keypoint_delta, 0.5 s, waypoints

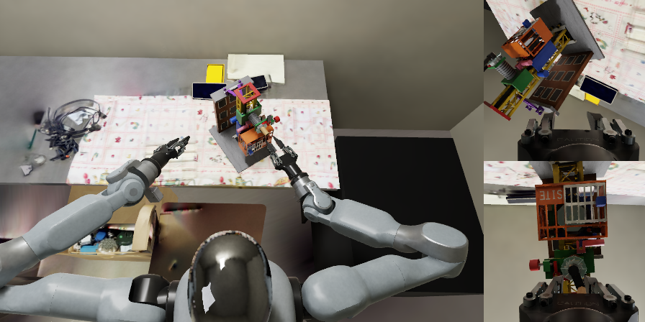R 102 970 542, -51 -1 86, -85 -10 -51, 33. L -208 917 517, 38 45 81, -85 51 12, 50. Camera 1221, 0 90 43, 100 0 0

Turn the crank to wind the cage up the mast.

R505500490489532494505467501 L500500500500500500500500500
